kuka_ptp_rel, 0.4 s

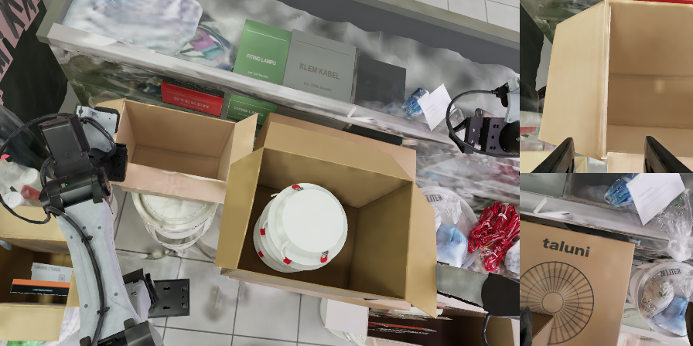R joints -14 77 99 -84 -5 -12, 274 -362 304, 48 -2 -88, -2 -100 2, 98. L joints 19 64 49 -39 14 21, 293 369 153, 62 -4 -79, -10 -99 -3, 44. Camera -5 206 892, 31 -19 -93, -6 -98 18

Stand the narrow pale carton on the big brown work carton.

L: PTP_REL {A1 -0.43, A2 0.72, A3 -2.20, A4 4.07, A5 0.02, A6 -0.12}
L: GRIP(44.5)
